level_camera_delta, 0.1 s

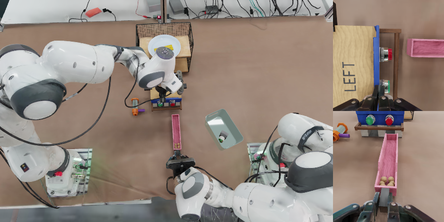R 51 1029 212, -6 60 80, 100 -2 9, 15. L -32 940 486, -5 100 -4, 8 -3 -100, 0. Camera 1055, -1 91 40, 100 1 0

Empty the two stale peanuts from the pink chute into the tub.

R545467503514500487485 L499508500500500501499
